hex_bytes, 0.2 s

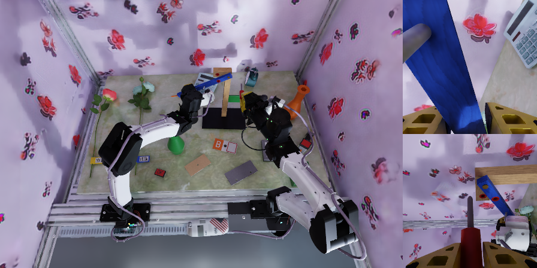R 141 621 522, -47 -3 88, -3 100 2, 16. L -60 734 660, -3 23 97, 27 94 -22, 28. Camera 942, -2 86 51, 100 2 0

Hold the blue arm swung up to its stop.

800800800800800800FF37067277F987B864939B30
